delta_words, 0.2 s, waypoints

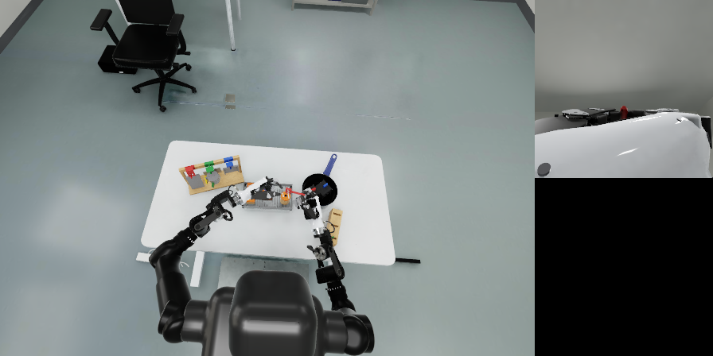R 148 888 360, -41 -88 24, 28 13 95, 6, tips -54 123 195, -56 169 188, -63 128 153, -84 130 144, -104 131 134. L 68 902 379, 91 -36 -22, 28 12 95, 23, tips 38 128 191, 44 180 195, 56 130 159, 76 134 150, 96 137 141. Camera 1147, 2 90 43, 100 -2 0

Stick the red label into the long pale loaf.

R left 1 up 1 near 1 tipaway 0 close 6t500499500i500500500 L right 4 up 1 near 1 tipaway 0 open 5t500500500
